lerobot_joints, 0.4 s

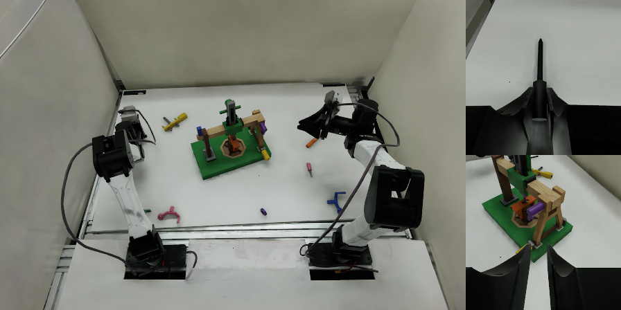R joints -9 88 53 20 -75 -15, 378 -194 236, 39 92 -7, 92 -39 0, 18. L joints 18 136 68 52 6 2, 558 471 19, 94 20 -26, 21 -98 0, 15. Camera -191 23 964, 53 2 -85, -1 -100 -3
{"right_j1.pos": -8.5, "right_j2.pos": 88.3, "right_j3.pos": 52.9, "right_j4.pos": 19.6, "right_j5.pos": -74.8, "right_j6.pos": -14.9, "right_grip.pos": 20, "left_j1.pos": 17.7, "left_j2.pos": 135.6, "left_j3.pos": 67.8, "left_j4.pos": 52.0, "left_j5.pos": 5.8, "left_j6.pos": 1.7, "left_grip.pos": 17}

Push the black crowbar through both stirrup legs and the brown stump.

{"right_j1.pos": -8.5, "right_j2.pos": 88.3, "right_j3.pos": 52.9, "right_j4.pos": 19.6, "right_j5.pos": -74.7, "right_j6.pos": -14.9, "right_grip.pos": 20, "left_j1.pos": 14.4, "left_j2.pos": 126.8, "left_j3.pos": 69.3, "left_j4.pos": 37.7, "left_j5.pos": 2.5, "left_j6.pos": -2.5, "left_grip.pos": 0}
